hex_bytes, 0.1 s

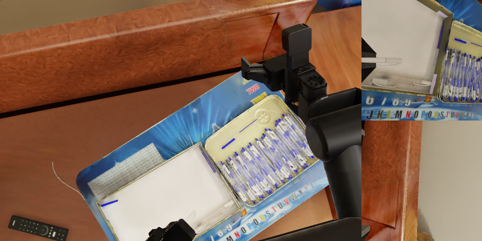R 193 747 342, -29 59 75, 94 1 35, 107. L -5 869 -71, 39 83 39, 71 0 -70, 8. Camera 934, 0 97 23, 100 0 0

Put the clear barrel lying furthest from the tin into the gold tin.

800800800800800800000800800800800800800FFF
